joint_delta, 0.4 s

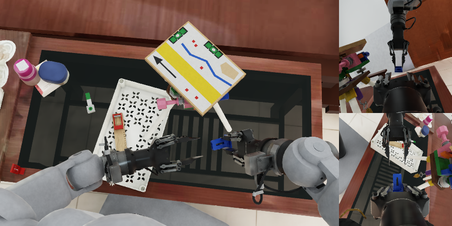R joints -4 36 -60 108 -5 -5 -41, 375 -44 200, 9 53 -84, 74 53 41, 25. L joints 86 -58 -6 -99 11 -29 11, 331 15 208, 61 -78 -11, -74 -53 -41, 48. Camera 120 -5 1193, 26 12 -96, 43 -90 0

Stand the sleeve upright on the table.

R499500502501499500500475 L493492505502504507500490
